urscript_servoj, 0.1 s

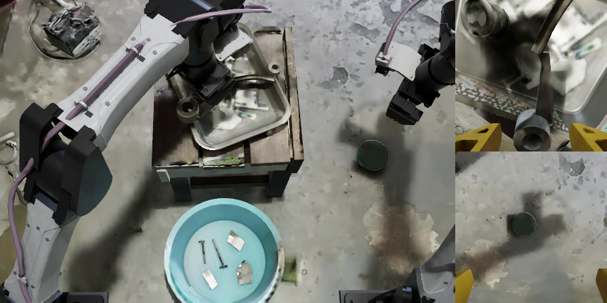R joints -10 120 85 -46 -8 -70, 420 -363 366, 17 11 -98, 86 -50 9, 93. L joints -35 135 129 -77 0 11, 400 32 446, 10 -7 -99, -72 -69 -3, 47. Camera 16 -4 1201, 32 0 -95, -1 -100 0
servoj([-0.1803, 2.0877, 1.4788, -0.8097, -0.1344, -1.2184]) # right
rq_move(2) # right
servoj([-0.6055, 2.3603, 2.2543, -1.3466, 0.0040, 0.1994]) # left
rq_move(126) # left

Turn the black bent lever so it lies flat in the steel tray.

servoj([-0.2023, 2.1995, 1.4444, -0.7615, -0.1011, -1.2791]) # right
rq_move(0) # right
servoj([-0.6165, 2.3591, 2.2478, -1.3384, -0.0027, 0.1869]) # left
rq_move(129) # left
